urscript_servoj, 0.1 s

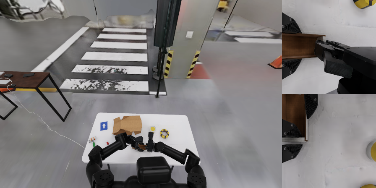R joints -43 -26 72 -92 -117 21 -78, 406 -38 24, 24 -3 -97, -8 -100 1, 16. L joints -46 36 -74 -82 16 17 -48, 411 27 15, -6 -62 -78, -100 9 0, 51. Camera -52 58 1299, 70 1 -71, 3 -100 2
servoj([-0.7477, -0.4497, 1.2589, -1.6119, -2.0333, 0.3713, -1.3563]) # right
rq_move(217) # right
servoj([-0.8083, 0.6354, -1.2966, -1.4305, 0.2711, 0.2984, -0.8312]) # left
rq_move(136) # left

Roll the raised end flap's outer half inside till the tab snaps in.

servoj([-0.7627, -0.4637, 1.2363, -1.6699, -2.0779, 0.3728, -1.4032]) # right
rq_move(210) # right
servoj([-0.8087, 0.6382, -1.2962, -1.4344, 0.2712, 0.3019, -0.8316]) # left
rq_move(150) # left
